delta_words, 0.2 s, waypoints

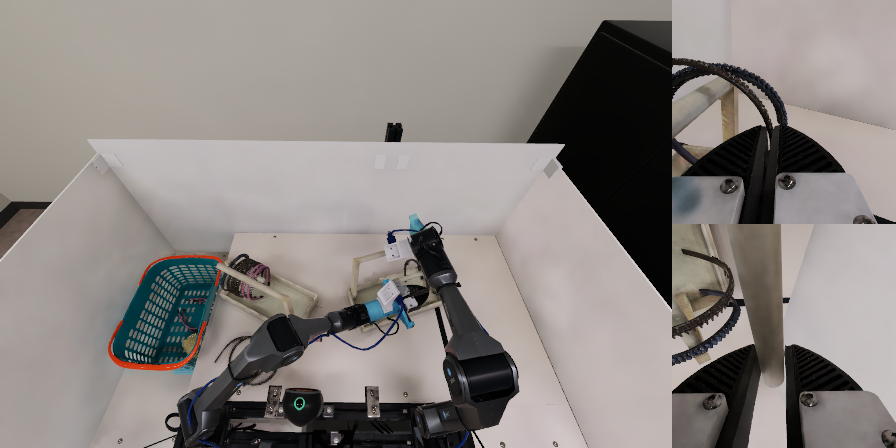R 260 682 488, 25 78 57, -28 -50 82, 17. L 281 804 383, 95 -1 32, 32 -11 -94, 2. Camera 923, 1 77 64, 100 -1 0

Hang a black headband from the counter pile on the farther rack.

R right 0 tipaway 0 close 17 L right 11 down 6 tipnear 1 tipleft 1 close 2
